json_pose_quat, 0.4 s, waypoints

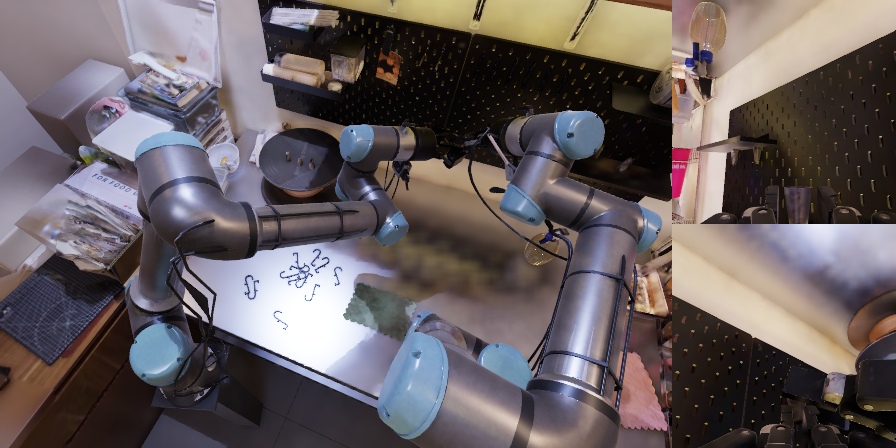R 486 -305 423, 69 27 -67, -36 93 0, 10. L 488 -301 400, 34 -89 -29, 93 36 0, 31. Camera -192 -24 1038, 56 3 -83, 6 -100 0
{"right": {"position": [0.486, -0.305, 0.423], "rotation": [0.397, -0.169, 0.899, 0.075], "gripper": 0.010}, "left": {"position": [0.488, -0.301, 0.400], "rotation": [0.491, 0.456, 0.662, -0.336], "gripper": 0.031}}

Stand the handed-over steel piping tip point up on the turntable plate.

{"right": {"rotation": [0.396, -0.169, 0.899, 0.075], "gripper": 0.000}, "left": {"position": [0.487, -0.302, 0.397], "rotation": [0.490, 0.456, 0.662, -0.337], "gripper": 0.000}}
